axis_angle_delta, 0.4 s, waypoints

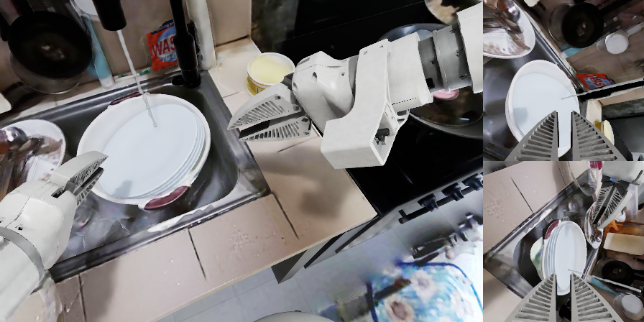R 590 -18 165, 43 64 -63, 36 52 78, 20. L 620 210 137, 79 -32 -53, 28 -57 77, 20. Base. Camera 346 67 497, 49 -17 -86, -34 -94 -1

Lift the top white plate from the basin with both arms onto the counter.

right position: 0.0 0.0 0.0; rotation: 0.71 0.64 -0.28 0.2; gripper: 2.0
left position: 0.0 0.0 0.0; gripper: 1.9
base: 2.0 0.1 0.0
